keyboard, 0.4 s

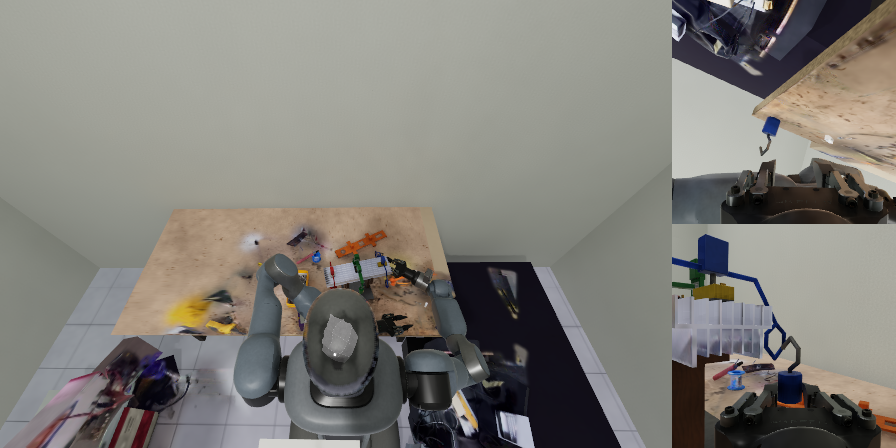R 184 1156 693, -83 0 55, 55 0 83, 26. L 271 1172 398, 89 37 26, -38 27 89, 41. Camera 1254, -2 78 62, 100 3 0

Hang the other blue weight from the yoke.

R> x26 L> d66 f32 s14 i13 e9 j2 x1
